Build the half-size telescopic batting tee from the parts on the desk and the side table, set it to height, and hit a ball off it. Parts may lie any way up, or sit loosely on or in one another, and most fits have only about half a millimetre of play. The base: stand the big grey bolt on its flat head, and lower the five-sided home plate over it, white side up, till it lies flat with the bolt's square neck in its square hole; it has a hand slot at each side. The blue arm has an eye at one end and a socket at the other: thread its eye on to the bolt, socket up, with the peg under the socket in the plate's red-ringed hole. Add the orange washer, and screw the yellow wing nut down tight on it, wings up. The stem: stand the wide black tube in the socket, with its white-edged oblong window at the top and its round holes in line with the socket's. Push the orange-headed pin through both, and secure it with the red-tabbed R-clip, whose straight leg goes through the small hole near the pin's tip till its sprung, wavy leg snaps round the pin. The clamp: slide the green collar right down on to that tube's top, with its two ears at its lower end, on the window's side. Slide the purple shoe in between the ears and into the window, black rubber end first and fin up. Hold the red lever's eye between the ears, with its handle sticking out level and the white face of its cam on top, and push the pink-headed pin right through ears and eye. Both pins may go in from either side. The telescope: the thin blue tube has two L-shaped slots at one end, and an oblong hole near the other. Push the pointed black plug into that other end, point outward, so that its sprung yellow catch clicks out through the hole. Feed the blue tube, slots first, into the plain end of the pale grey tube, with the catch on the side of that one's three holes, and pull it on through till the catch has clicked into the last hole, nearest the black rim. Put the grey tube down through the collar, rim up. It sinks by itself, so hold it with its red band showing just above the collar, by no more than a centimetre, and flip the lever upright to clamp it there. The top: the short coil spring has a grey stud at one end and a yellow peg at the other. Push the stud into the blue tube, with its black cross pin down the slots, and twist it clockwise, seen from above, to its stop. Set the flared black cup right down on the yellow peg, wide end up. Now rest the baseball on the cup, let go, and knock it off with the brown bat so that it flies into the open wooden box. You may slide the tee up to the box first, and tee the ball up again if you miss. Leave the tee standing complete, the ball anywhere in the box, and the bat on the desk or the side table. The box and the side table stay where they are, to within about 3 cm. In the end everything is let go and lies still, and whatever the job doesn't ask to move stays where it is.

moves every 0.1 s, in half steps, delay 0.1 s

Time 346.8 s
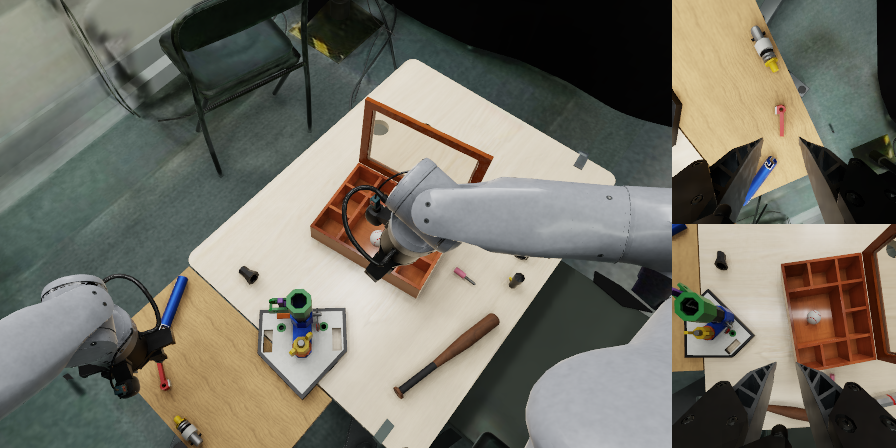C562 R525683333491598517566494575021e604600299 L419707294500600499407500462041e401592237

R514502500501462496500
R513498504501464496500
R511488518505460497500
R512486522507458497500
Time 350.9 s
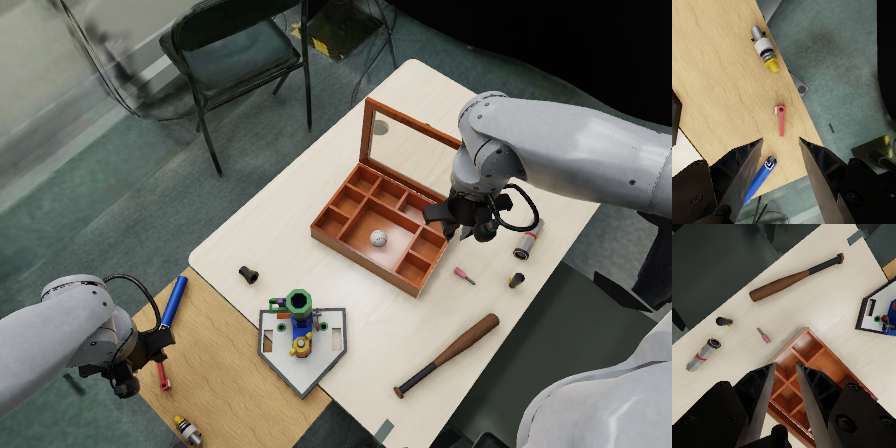C562 R554683342499599490403497478021e605588299 L419707294500600499407500462041e401592237

R520502503498462498500
R518506503498462498500
R522496516501456496500e454406535
R529494523503452494500e456420529
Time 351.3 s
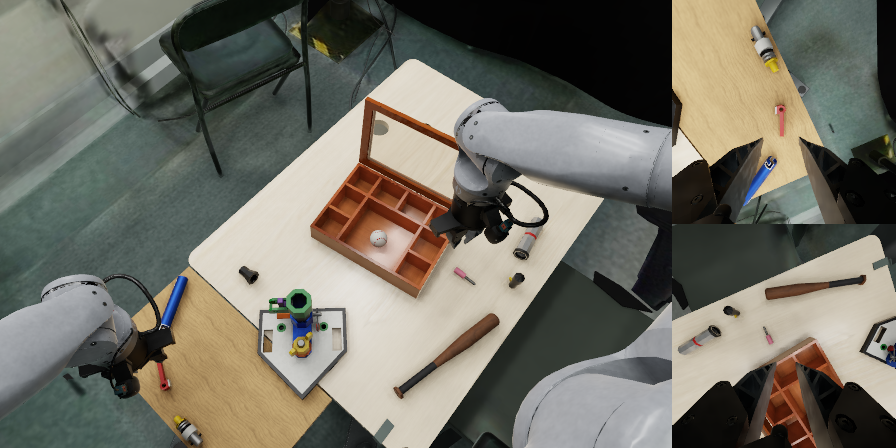C562 R557686341502599487411496454021e603583302 L419707294500600499407500462041e401592237

R534498524503454492500e468452519
R524522514501460496500
R519544505498462498500
R515562496496478497500e451494536
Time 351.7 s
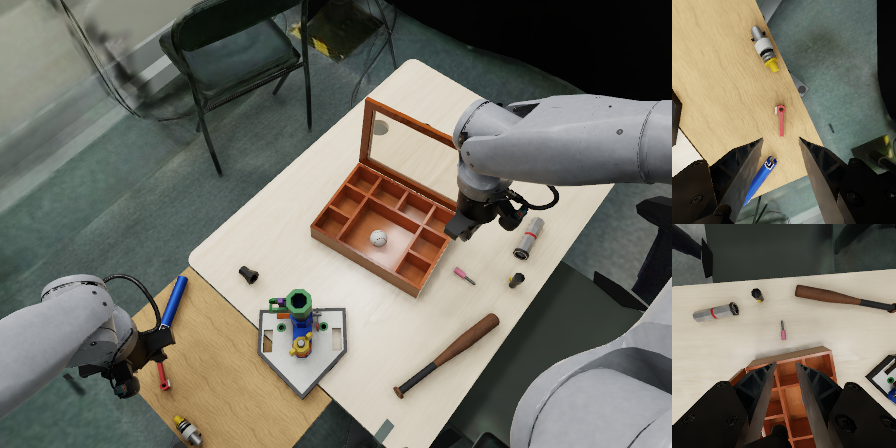C562 R562688345508599491430499428021e596575307 L419707294500600499407500462041e401592237

R509562493496492497500e442494541
R511552494497494493500
R507544493499496496500
R503536494
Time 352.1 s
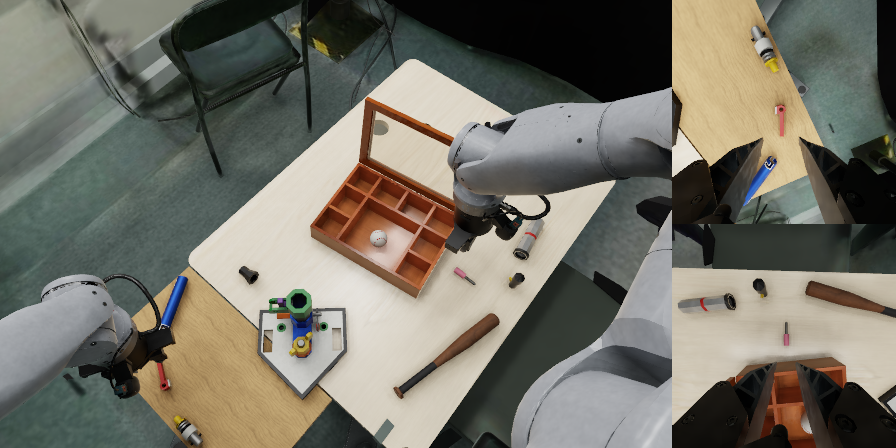C562 R563699345510599491436499423021e588575313 L419707294500600499407500462041e401592237

R503520494e473498514
R503516496e471496515
R504516499
R500518498
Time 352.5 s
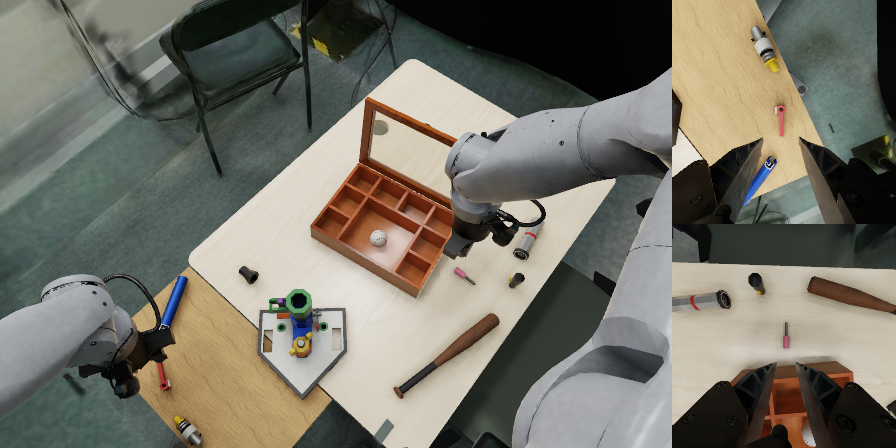C562 R563704345510599491436500423021e583576315 L419707294500600499407500462041e401592237

R501518494
R500518498
R502518498
R501516496
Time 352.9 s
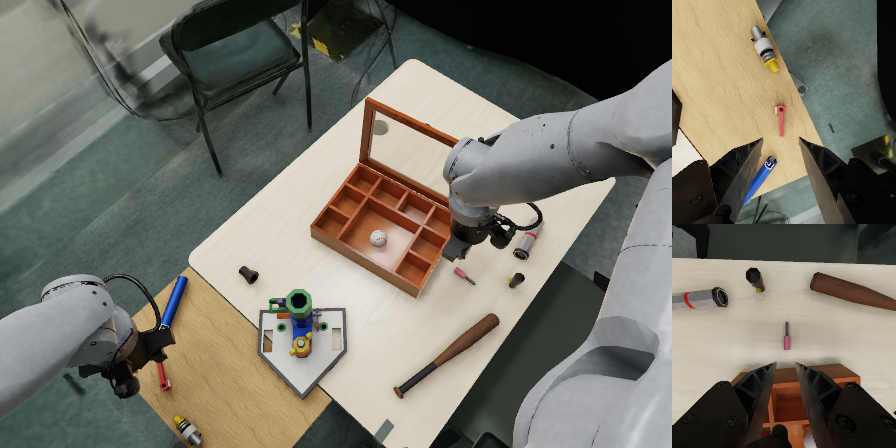C562 R563707345510599491436500423021e582577316 L419707294500600499407500462041e401592237

R501508496
R501504496
Re491496505
Re491496505
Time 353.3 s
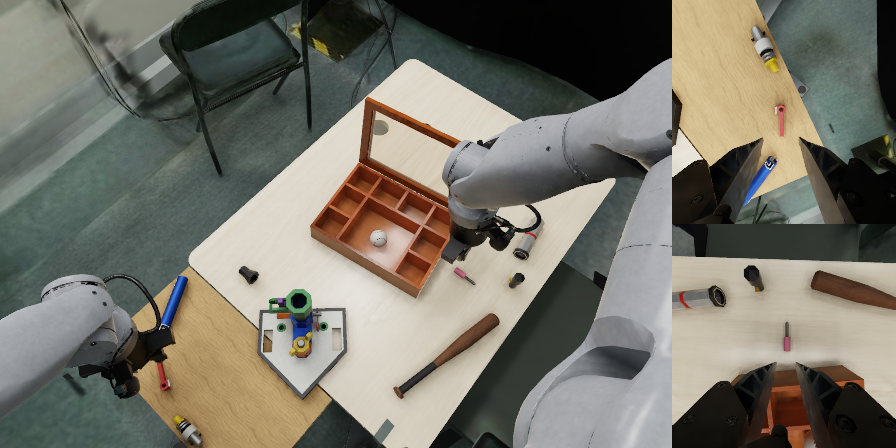C562 R563708345510599491436500423021e581578317 L419707294500600499407500462041e401592237

hold
hold
hold
hold
L500516500500500500485
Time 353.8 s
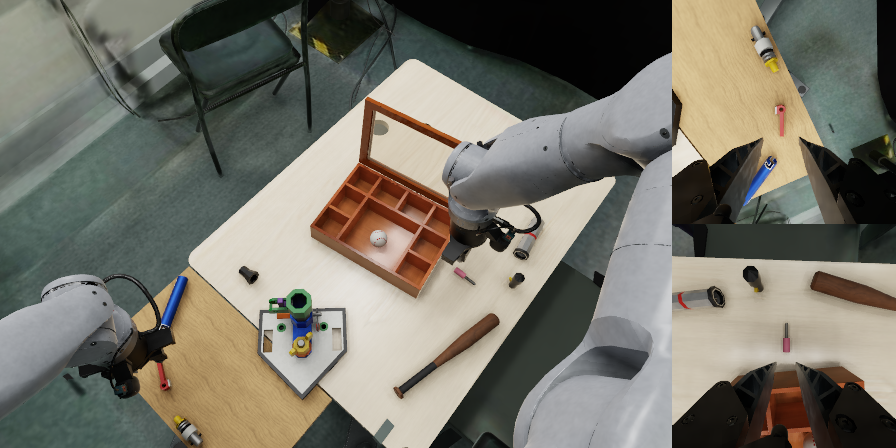C562 R564708345510599491436499423021e580578317 L419707294500600499407500462041e401592238

L500534500500500500485
L500546498498500500491
L501546496
L501540496
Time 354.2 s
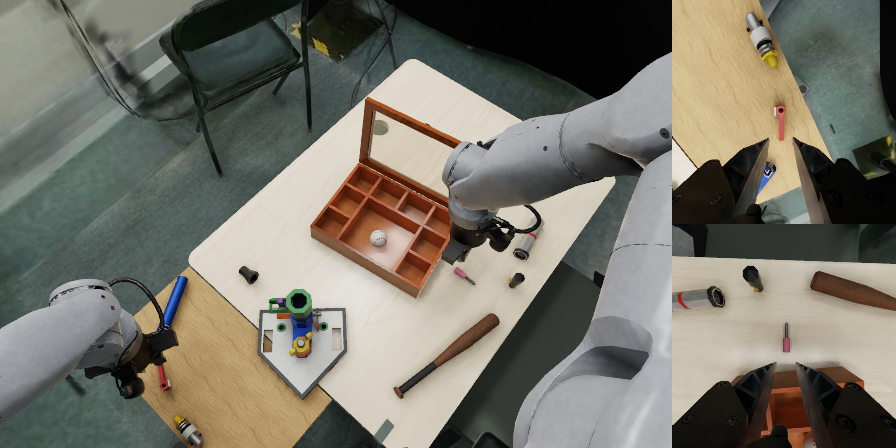C562 R564708344510599491436499423021e580578317 L419713295500600500407500462026e402595239

L501528496
L500522498
L502520498
L503520496
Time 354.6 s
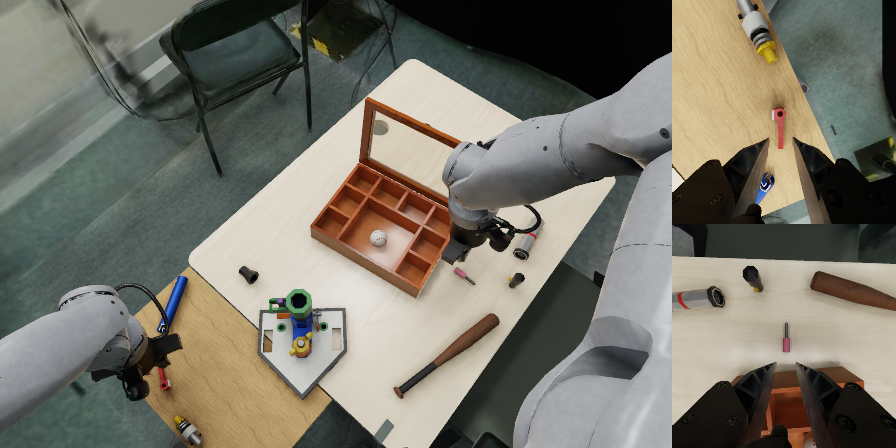C562 R564708344510599491436499423021e580578317 L419718294500600499407500462026e404598241

L500518498
L500514498
L500514498
L502516498
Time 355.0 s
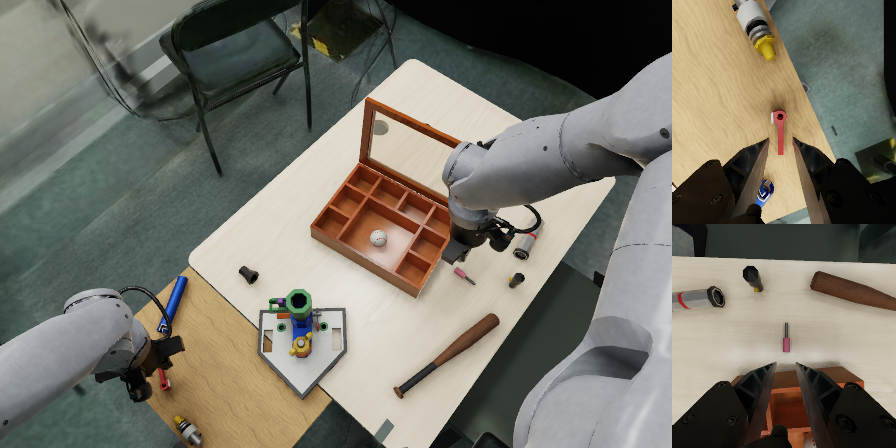C562 R564708344510599491436499423021e580578317 L419721294500600499407500462026e405600242

L500514498
L500508498
L500504498
hold
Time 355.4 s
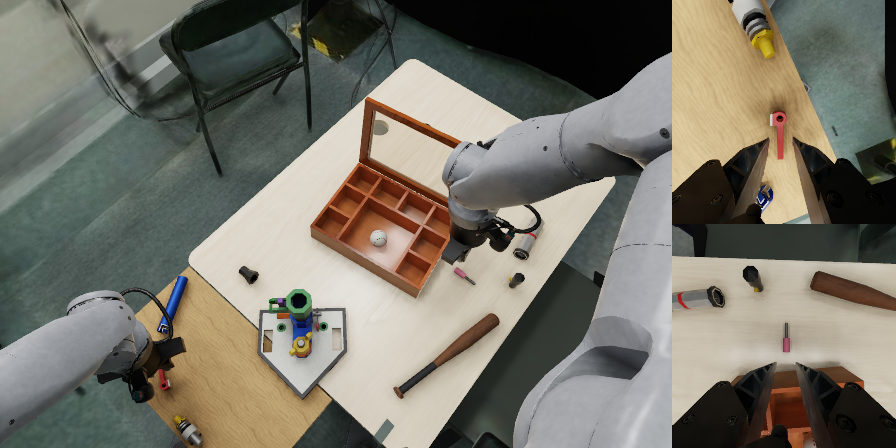C562 R564708344510599491436499423021e580578317 L419723294500600499407500462026e405602242

hold
L502502498500502500473
L502502498500502500473
L502500498500500500486
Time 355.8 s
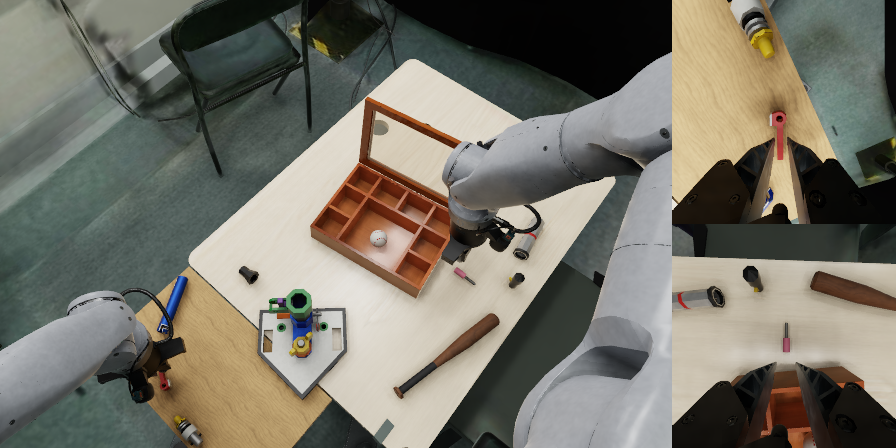C562 R564708344510599491436499423021e580578317 L419723294500600499407500462010e405602242

L502500498500500500494
L500500498500500500494
L500500498498500500494
hold
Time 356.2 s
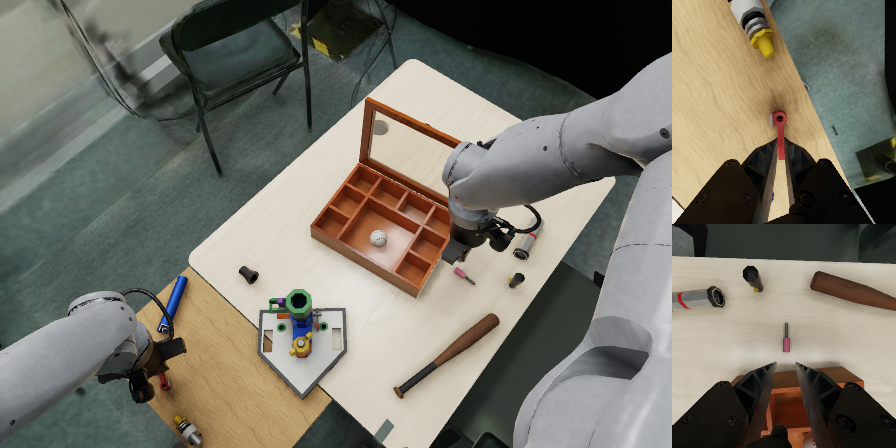C562 R564708344510599491436499423021e580578317 L419723294500600499407500463006e405602242

hold
hold
hold
L500492498
L502482498
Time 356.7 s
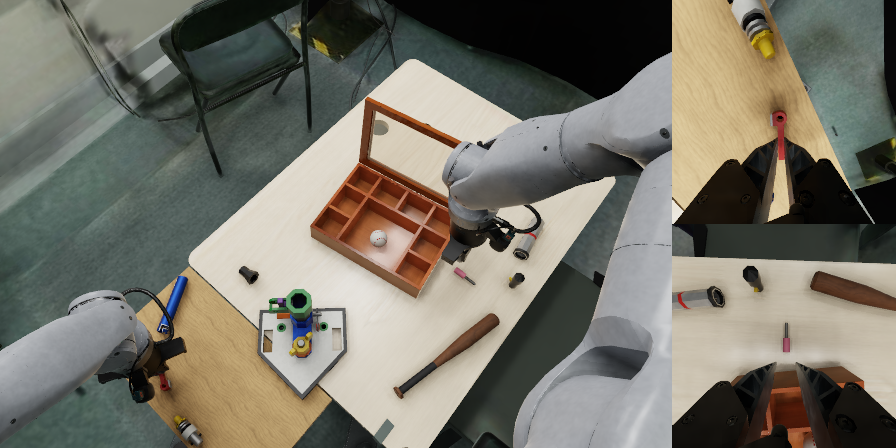C562 R564708344510599491436499423021e580578317 L419723294500600499407499463006e405601242

L500464502
L497450504
L497450506
L499456506
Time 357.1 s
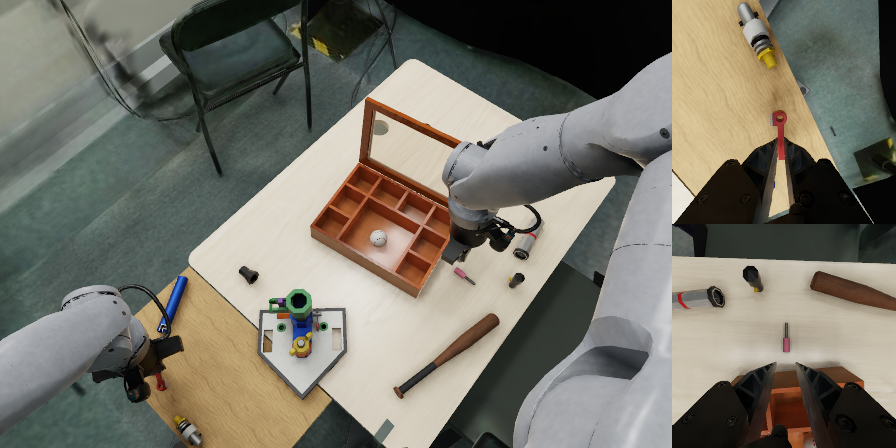C562 R564708344510599491436499423021e580578317 L420717293500600498407499463006e404598241

L497474504
L497488504
hold
hold
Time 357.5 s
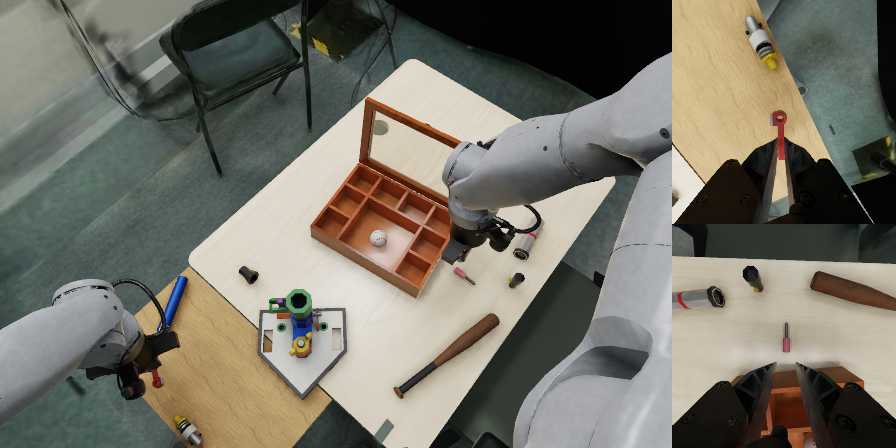C562 R564708344510599491436499423021e580578317 L419712294500600498407499463006e403595240

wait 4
R500516498500498500510
R502530498500498500510
R505542493498500500506
R505544493
R505538493
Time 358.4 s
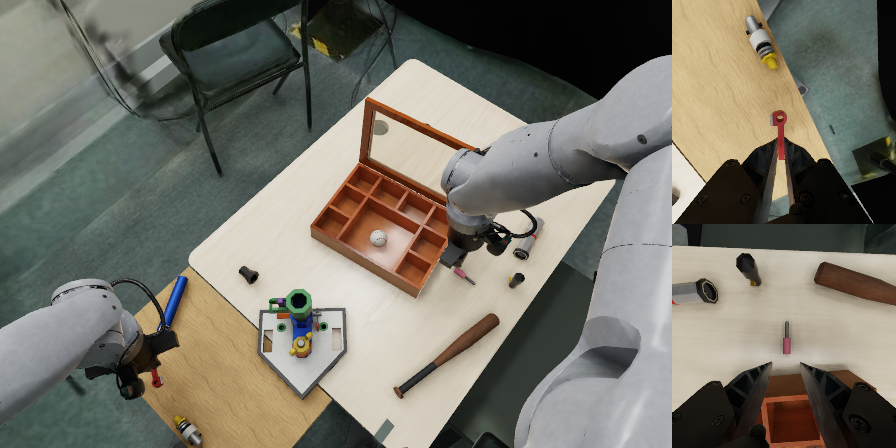C562 R563714345510599491437499423031e578581319 L419712294500600498407499463006e402595239

R505524495
R505520495
R503520496
R503520494
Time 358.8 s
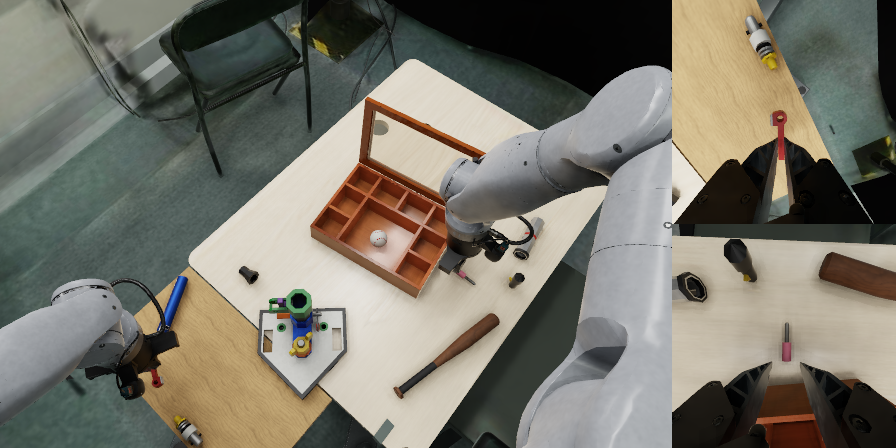C562 R564719344510599491437499423031e576585320 L419712294500600498407499463006e402595239

R503518496
R503512496
R502512498
R502514498
